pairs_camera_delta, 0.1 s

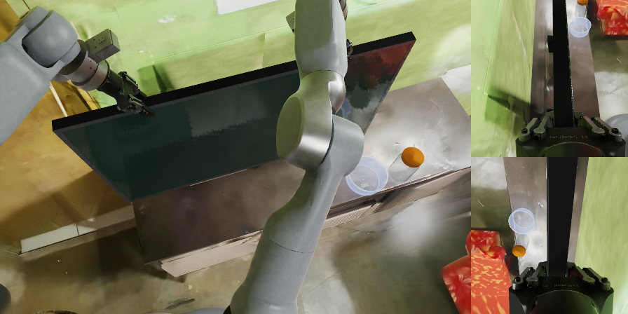R 284 -259 955, 41 28 87, -31 -85 42, 29. L -206 -118 888, 42 28 86, 30 85 -42, 29. Camera 1286, 0 -45 -89

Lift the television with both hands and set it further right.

R: position x=+9 y=-6 z=-1 rotation rx=+0.3 ry=+0.2 rz=-0.5 grip=-29 | L: position x=+8 y=-5 z=+0 rotation rx=+0.6 ry=+0.6 rz=-0.8 grip=-29
